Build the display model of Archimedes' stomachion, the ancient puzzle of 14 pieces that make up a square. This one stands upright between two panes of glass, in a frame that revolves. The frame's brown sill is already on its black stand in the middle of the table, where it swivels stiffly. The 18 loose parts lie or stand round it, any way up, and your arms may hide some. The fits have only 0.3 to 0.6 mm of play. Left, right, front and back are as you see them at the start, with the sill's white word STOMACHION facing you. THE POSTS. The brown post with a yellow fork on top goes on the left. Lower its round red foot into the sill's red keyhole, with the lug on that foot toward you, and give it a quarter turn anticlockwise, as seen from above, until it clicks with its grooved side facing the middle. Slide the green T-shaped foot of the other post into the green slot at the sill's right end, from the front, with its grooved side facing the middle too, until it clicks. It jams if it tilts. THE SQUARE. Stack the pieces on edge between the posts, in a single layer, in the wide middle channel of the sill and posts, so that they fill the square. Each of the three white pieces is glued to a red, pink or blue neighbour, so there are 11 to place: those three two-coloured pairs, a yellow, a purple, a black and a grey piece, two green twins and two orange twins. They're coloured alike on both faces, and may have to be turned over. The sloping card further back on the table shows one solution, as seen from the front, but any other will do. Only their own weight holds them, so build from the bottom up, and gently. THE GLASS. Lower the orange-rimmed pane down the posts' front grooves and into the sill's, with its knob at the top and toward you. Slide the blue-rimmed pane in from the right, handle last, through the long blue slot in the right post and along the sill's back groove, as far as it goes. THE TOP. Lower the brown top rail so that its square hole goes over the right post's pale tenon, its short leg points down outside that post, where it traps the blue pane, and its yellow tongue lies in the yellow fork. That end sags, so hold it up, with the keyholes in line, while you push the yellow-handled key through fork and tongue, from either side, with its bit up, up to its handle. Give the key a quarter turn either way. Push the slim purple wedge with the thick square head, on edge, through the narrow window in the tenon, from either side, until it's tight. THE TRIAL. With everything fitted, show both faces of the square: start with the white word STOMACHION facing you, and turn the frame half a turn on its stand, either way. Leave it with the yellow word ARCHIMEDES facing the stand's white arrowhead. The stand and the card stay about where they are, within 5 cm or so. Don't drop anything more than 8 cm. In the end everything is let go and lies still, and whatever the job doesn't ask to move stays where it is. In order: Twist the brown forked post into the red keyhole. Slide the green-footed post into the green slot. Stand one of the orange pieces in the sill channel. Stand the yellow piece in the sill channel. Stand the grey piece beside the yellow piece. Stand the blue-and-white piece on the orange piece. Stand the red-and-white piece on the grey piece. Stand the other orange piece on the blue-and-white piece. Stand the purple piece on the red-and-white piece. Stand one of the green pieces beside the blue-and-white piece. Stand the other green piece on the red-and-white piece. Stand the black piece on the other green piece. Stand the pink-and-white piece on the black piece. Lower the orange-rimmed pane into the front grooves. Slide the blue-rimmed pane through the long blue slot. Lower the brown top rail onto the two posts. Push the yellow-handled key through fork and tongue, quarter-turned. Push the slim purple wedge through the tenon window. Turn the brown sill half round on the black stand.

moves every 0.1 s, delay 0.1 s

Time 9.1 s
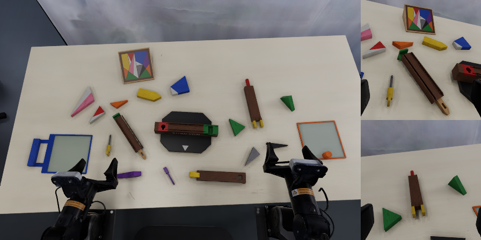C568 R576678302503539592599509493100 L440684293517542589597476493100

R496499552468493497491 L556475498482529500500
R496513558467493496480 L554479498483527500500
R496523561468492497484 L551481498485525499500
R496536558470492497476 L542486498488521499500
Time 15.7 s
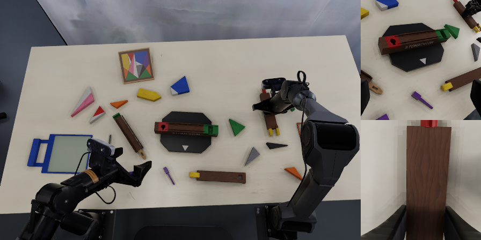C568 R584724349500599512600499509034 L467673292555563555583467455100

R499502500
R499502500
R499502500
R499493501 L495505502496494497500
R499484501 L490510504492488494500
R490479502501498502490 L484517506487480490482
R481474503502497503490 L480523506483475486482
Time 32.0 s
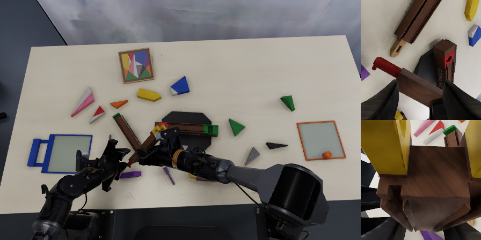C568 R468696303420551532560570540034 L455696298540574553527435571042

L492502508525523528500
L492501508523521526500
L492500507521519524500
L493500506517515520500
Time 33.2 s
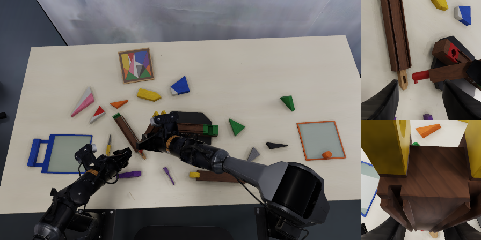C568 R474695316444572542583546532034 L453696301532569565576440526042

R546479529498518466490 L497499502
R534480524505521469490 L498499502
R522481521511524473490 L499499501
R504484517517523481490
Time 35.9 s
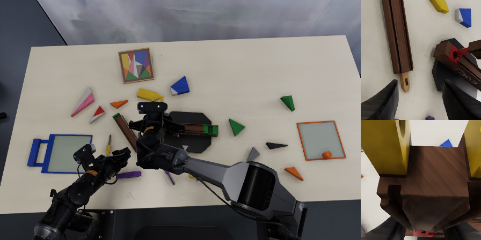C568 R482688330505571570600500494034 L452696301531568566576441526042

R502505499498501500490
R502504499
R501503499
R501503500
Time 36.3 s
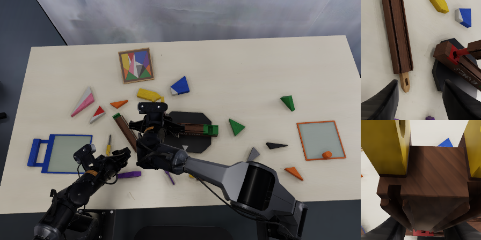C568 R482689330505571570600500493034 L452696301531568566576441526042

R501502500
hold
hold
hold
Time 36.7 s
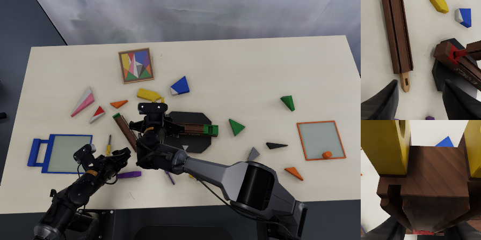C568 R482689330505572570600500493034 L452696301531568566576441526042

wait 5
R499502499
R499505499500498499490
R499507499
R499510499
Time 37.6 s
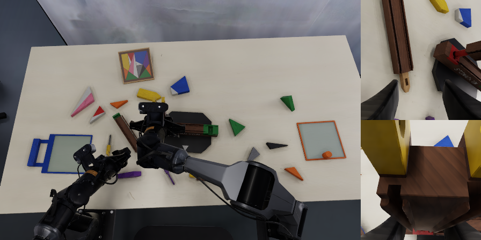C568 R483690330505572569600500493034 L452696301531568566576441526042

R500511500
R501512500
R501511500
R500510499
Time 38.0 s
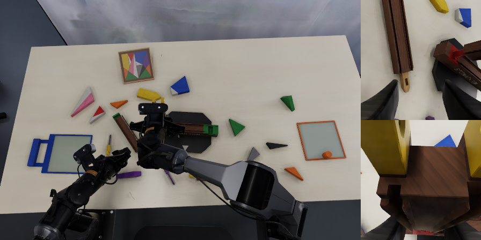C568 R482691330504572569600500494034 L452696301531568566576441526042

R501510499
R501510499
R500510499
R500510499
R501510499
R501509499
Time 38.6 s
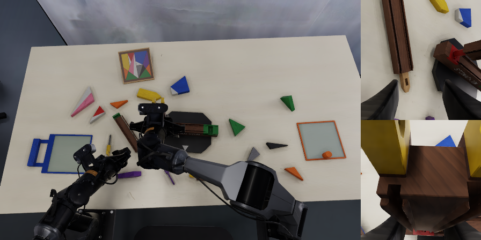C568 R482690330504572570600500494034 L452696301531568566576441526042

R500503499
R500496500500500500490
R500495499
R500494499
R500493499499501501490
R499492499
R499492499
R501493499
R502494499
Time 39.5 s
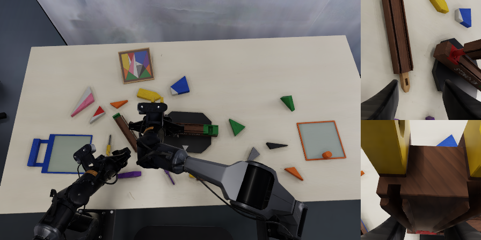C568 R482690330503572569600501494034 L452696301531568566576441526042

R502494500
R502494500
R502494500
R502495500
R502496500
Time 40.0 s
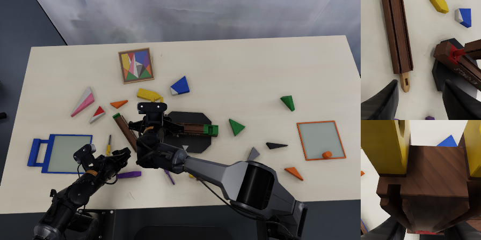C568 R482689330504572569600501494034 L452696301531568566576441526042

R501497500
R500497500
R500497500
hold
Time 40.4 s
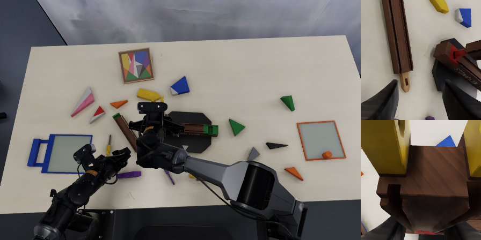C568 R482689330504572569600500494034 L452696301531568566576441526042

hold
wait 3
R501503499501501499490
R502505499502501498490
R501507499
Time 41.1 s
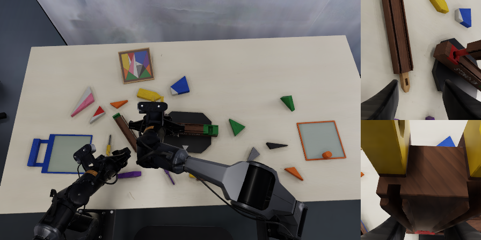C568 R482688330504572569600501493034 L452696301531568566576441526042

R500509499
R500512499
R499514499
R499515499
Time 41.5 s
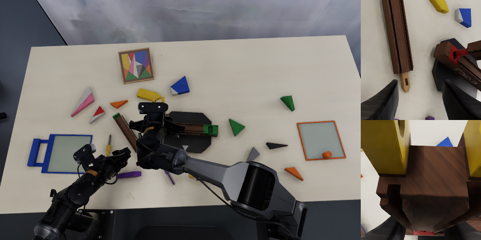C568 R483689330505571570600501492034 L452696301531568566576441526042

R498516499
R497514499
R497512500
R497510500
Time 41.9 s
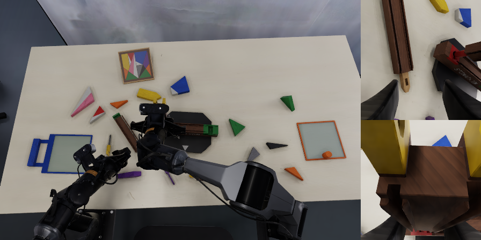C568 R483690330506571570600500491034 L452696301531568566576441526042

R497510499
R497510499
R497510499
R498508499
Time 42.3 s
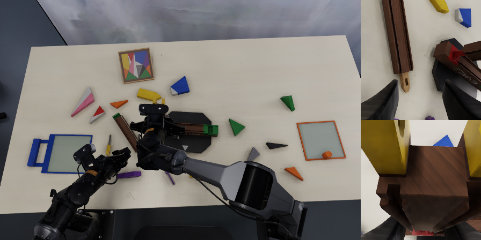C568 R483691330506571570600500492034 L452696301531568566576441526042

R499504499
R499502500
hold
hold
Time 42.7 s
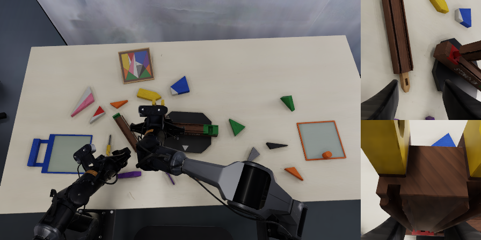C568 R483693330506571570600499493034 L452696301531568566576441526042

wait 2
R500503500
R500507500
R500510500
R500511500500499500490
R500510500
R500512501
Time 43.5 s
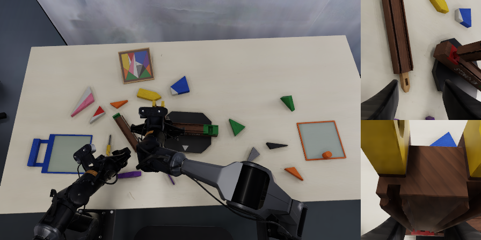C568 R483695330506570571600499493034 L452696301531568566576441526042

R500513501
R500513501498499500490
R500510501
R500508501
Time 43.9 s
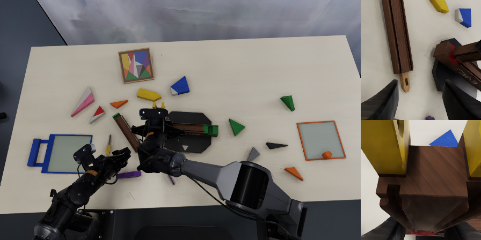C568 R483697330505570571600499494034 L452696301531568566576441526042

R500507500
R500506500
R500506501
R500506501
R501505500
R501503500
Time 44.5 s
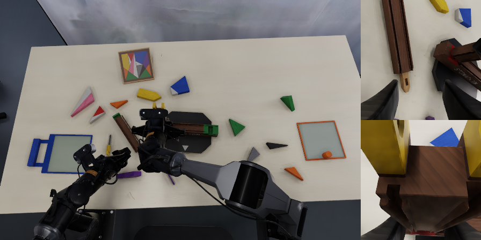C568 R482698330505571570600498495034 L452696301531568566576441526042

hold
hold
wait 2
R500499500500496501505
R500499499500492501500
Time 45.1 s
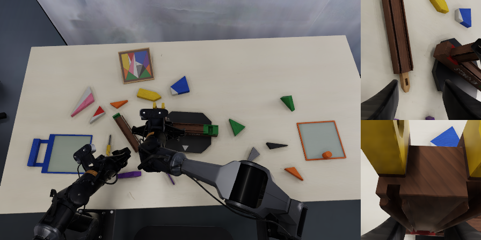C568 R483699330504571570600499495034 L452696301531568566576441526042

R500500499499485500500
R499500499500481500500
R499500499500478499500
R499500499501477499500
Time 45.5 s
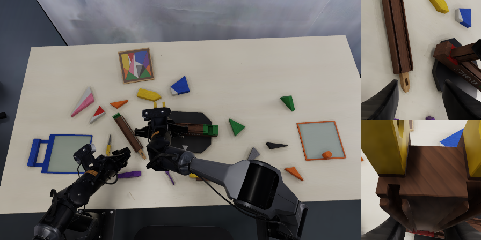C568 R483699330493572569600500509034 L452696301531568566576441526042

R499500499501476499500
R499500499502476500500
R499500499502476500500
R499500499502477500500
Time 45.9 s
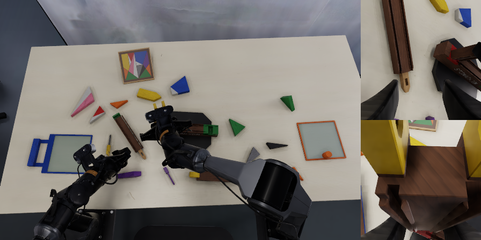C568 R483699330476571566594500534034 L452696301531568566576441526042

R498499500503477500500
R498499500503476500500
R499499500503476500500
R499499500503476501500
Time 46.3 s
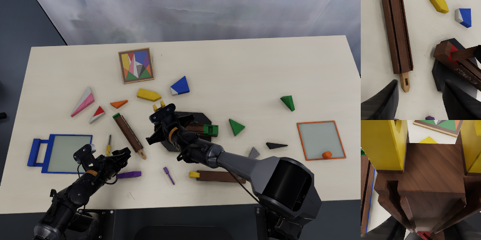C568 R483699330460570559583501556034 L452696301531568566576441526042

R499499500504476501500
R499499500504476501500
R498499499504476501500
R498499499504476502500
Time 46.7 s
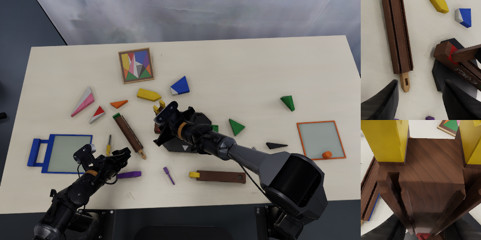C568 R483699330444568548566501575034 L452696301531568566576441526042

R498499500504477502500
R498499500504477503500
R498499500504477504500
R497499500504477505500
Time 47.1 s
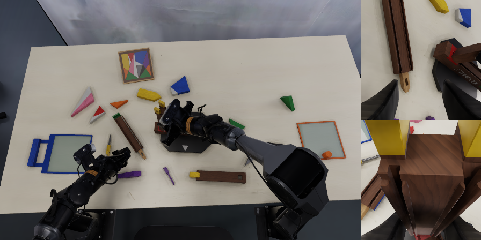C568 R483699330431564534545500589034 L452696301531568566576441526042

R497499500503478506500
R497498500504478506500
R497498499503479507500
R497498499503479508500
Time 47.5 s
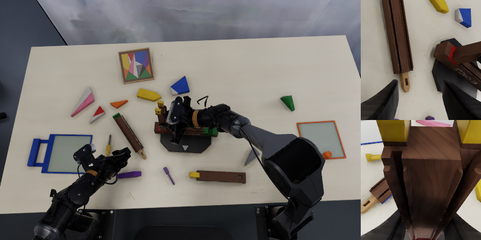C568 R483698330421558518523500597034 L452696301531568566576441526042

R497498499502482507500
R497498499502485506500
R497499499501491504500
R497499499501495502500
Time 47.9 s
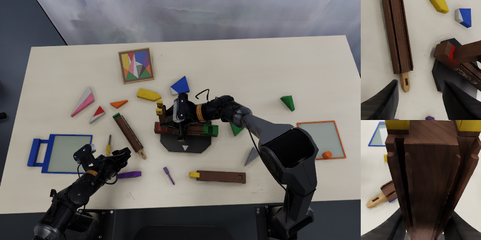C568 R483698330415552504505500600034 L452696301531568566576441526042

R497499499
R497499499
R498499499
R498499499
R498499499
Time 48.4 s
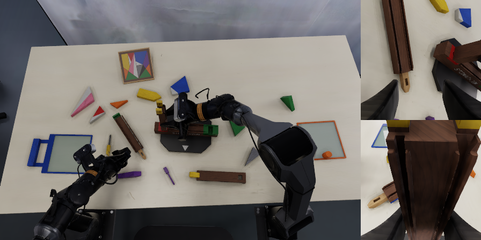C568 R483698330414551502503501600034 L452696301531568566576441526042

R498499499
R498499500
hold
hold
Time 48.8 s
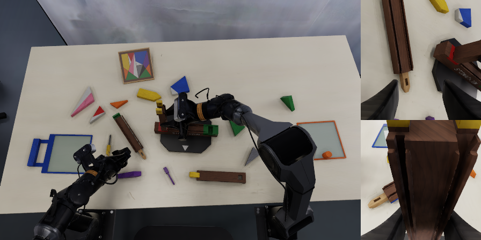C568 R483698330414551501502501600034 L452696301531568566576441526042

hold
hold
R499499501501500500516
R500499501501500500516
R500500500500500500510
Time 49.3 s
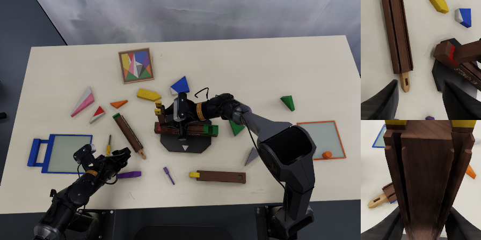C568 R482698330414551501501500600043 L452696301531568566576441526042

hold
hold
hold
R508498500 L506498498501507504500
R514494499498501500500 L511496495501514508500
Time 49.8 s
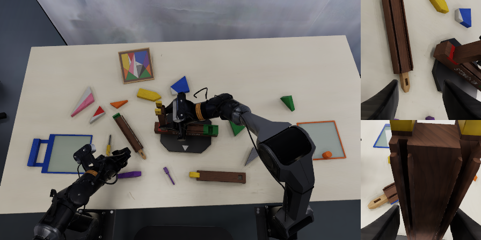C568 R482698330414551501500499600048 L452696301531568566577441525042

R517492499 L515495491501523513500
R517490499 L517496487500529517500
R514489499 L514501484499533522500
R513489499 L511505484499534525500
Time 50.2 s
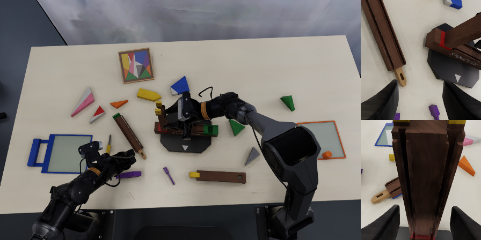C568 R486697330414551500501501600048 L457693300537571560587451505042

R512488500501502501500 L505513485498534527500
R511487502502503501500 L502517486498534528500
R511482509505507502500 L499518488498534528500
R510476515507510503500 L497519489499534528500
